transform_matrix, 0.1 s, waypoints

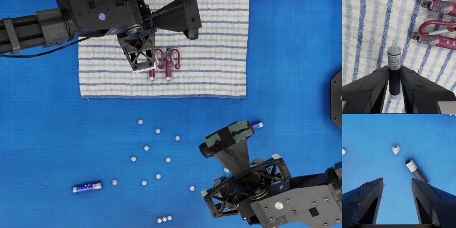R -147 -146 107, 5 2 -100, 43 -90 0, 29. L 135 46 43, 0 1 -100, -98 -20 0, 10. Camera -20 -14 860, 0 -1 -100, -2 -100 1
right matrix: 0.899 0.434 0.055 -0.147 0.434 -0.901 0.024 -0.146 0.060 0.002 -0.998 0.107; gripper: 0.029
left matrix: 0.201 -0.980 -0.002 0.135 -0.980 -0.201 0.014 0.046 -0.014 -0.001 -1.000 0.043; gripper: 0.010

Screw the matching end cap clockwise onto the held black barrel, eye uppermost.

right matrix: 0.841 0.538 0.058 -0.140 0.539 -0.842 0.014 -0.149 0.056 0.019 -0.998 0.105
left matrix: 0.203 -0.979 0.002 0.140 -0.979 -0.203 0.015 0.044 -0.014 -0.005 -1.000 0.031; gripper: 0.000
